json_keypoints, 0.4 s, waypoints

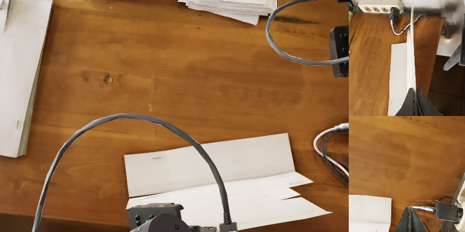R 403 -217 162, 9 16 -98, 20 -97 -14, 0. L 141 -16 315, 28 -58 -76, -96 -21 -20, 2. Camera 153 21 951, 19 1 -98, 5 -100 0
{"right": {"points": [392.2, -236.4, 280.1, 400.8, -207.1, 163.6, 404.8, -226.5, 160.8]}, "left": {"points": [106.7, 54.3, 405.9, 130.2, -18.2, 312.6, 151.6, -13.5, 317.0]}}

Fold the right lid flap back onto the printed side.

{"right": {"points": [408.0, -234.7, 263.8, 409.8, -199.0, 148.8, 413.8, -218.1, 144.6]}, "left": {"points": [153.5, 65.7, 398.1, 178.0, -6.6, 305.0, 197.2, -2.4, 309.0]}}
